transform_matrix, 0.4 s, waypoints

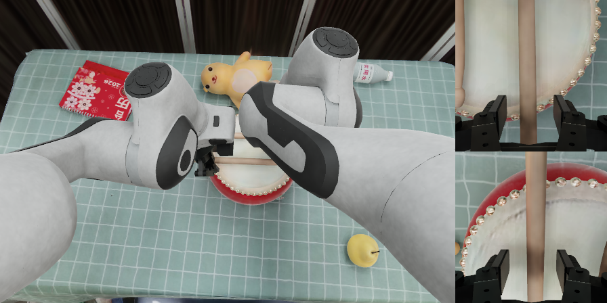R 567 -84 157, -1 14 -99, -100 -7 1, 41. L 489 50 162, 1 -25 -97, -100 -5 0, 41. Camera 247 1 847, 36 3 -93, 9 -100 1
right matrix: 0.067 -0.998 -0.015 0.567 -0.988 -0.069 0.135 -0.084 -0.136 0.006 -0.991 0.157; gripper: 0.041
left matrix: 0.044 -0.999 0.015 0.489 -0.968 -0.046 -0.246 0.050 0.247 -0.004 -0.969 0.162; gripper: 0.041

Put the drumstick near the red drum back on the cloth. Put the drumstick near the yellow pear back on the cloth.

right matrix: 0.066 -0.998 -0.015 0.565 -0.988 -0.068 0.137 -0.086 -0.138 0.006 -0.990 0.156
left matrix: 0.062 -0.998 0.017 0.488 -0.968 -0.065 -0.241 0.050 0.242 -0.001 -0.970 0.161
